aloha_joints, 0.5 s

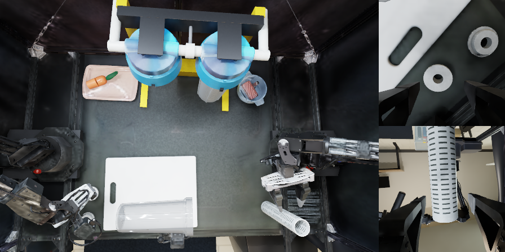R joints -12 -26 63 -121 -94 -133, -167 -351 197, -91 -19 -38, 20 -98 1, 60. L joints -51 -18 57 0 47 -4, -161 334 60, -4 -3 -100, -68 73 1, 61. Camera -7 0 856, 14 -5 -99, -1 -100 5
[-0.892, -0.315, 0.990, 0.000, 0.824, -0.075, 1.00, -0.209, -0.451, 1.093, -2.119, -1.644, -2.316, 0.99]

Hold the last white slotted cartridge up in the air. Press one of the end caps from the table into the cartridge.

[-0.872, -0.260, 1.014, -0.002, 0.793, -0.075, 1.00, -0.209, -0.451, 1.093, -2.119, -1.644, -2.316, 1.00]
